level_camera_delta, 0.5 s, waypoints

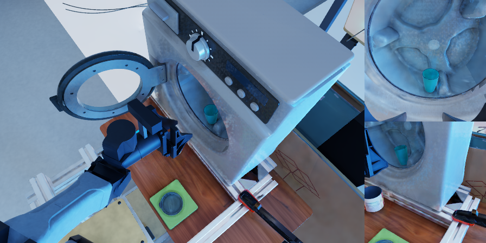R -2 642 302, 76 19 63, 65 -19 -73, 57. Camera 791, 0 89 46, 100 0 0

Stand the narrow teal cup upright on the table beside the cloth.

R519486508502504497502
